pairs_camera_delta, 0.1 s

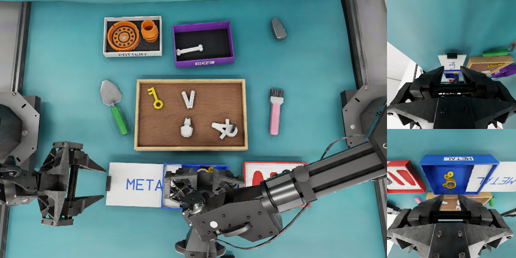R 21 97 600, 3 -17 99, -100 -6 2, 41. L -204 115 575, 50 20 84, 4 -98 20, 47. Camera 673, 0 -20 -98

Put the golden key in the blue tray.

R: position x=-2 y=-6 z=-1 rotation rx=-0.1 ry=+0.4 rz=-0.1 grip=-19 | L: position x=+0 y=+0 z=+0 rotation rx=+0.1 ry=+0.0 rz=-0.1 grip=+1
